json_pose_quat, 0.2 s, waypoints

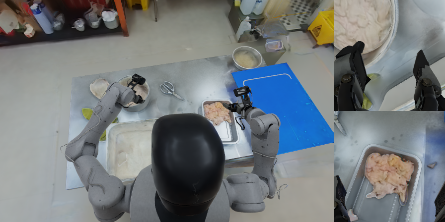R 455 -344 250, 79 22 -57, 27 -96 0, 121. L 521 185 200, 38 -19 -90, -53 -85 -4, 61. Camera 11 32 1120, 42 -1 -91, -4 -100 -1
{"right": {"position": [0.455, -0.344, 0.250], "rotation": [0.063, -0.877, -0.119, -0.461], "gripper": 0.121}, "left": {"position": [0.521, 0.185, 0.200], "rotation": [0.041, 0.936, -0.275, 0.215], "gripper": 0.061}}

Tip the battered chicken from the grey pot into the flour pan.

{"left": {"position": [0.538, 0.166, 0.185], "rotation": [0.014, 0.945, -0.294, 0.139], "gripper": 0.060}}
